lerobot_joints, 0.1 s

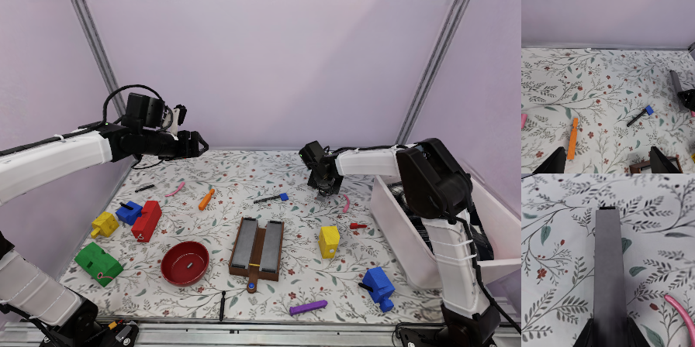R joints 32 128 93 -30 33 49, 479 -209 52, 60 -27 -75, -43 -91 -1, 29. L joints -21 87 74 -23 8 -19, 409 208 253, 70 -43 -57, -28 -90 33, 71. Camera -172 9 649, 77 2 -64, 2 -100 -1
{"right_j1.pos": 31.6, "right_j2.pos": 127.7, "right_j3.pos": 92.7, "right_j4.pos": -30.4, "right_j5.pos": 32.5, "right_j6.pos": 49.2, "right_grip.pos": 30, "left_j1.pos": -21.4, "left_j2.pos": 86.8, "left_j3.pos": 74.0, "left_j4.pos": -23.3, "left_j5.pos": 7.8, "left_j6.pos": -19.1, "left_grip.pos": 76}

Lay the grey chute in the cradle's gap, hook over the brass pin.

{"right_j1.pos": 32.8, "right_j2.pos": 120.4, "right_j3.pos": 95.8, "right_j4.pos": -40.9, "right_j5.pos": 26.0, "right_j6.pos": 52.9, "right_grip.pos": 0, "left_j1.pos": -25.4, "left_j2.pos": 80.0, "left_j3.pos": 66.5, "left_j4.pos": -11.8, "left_j5.pos": 5.6, "left_j6.pos": -13.4, "left_grip.pos": 74}
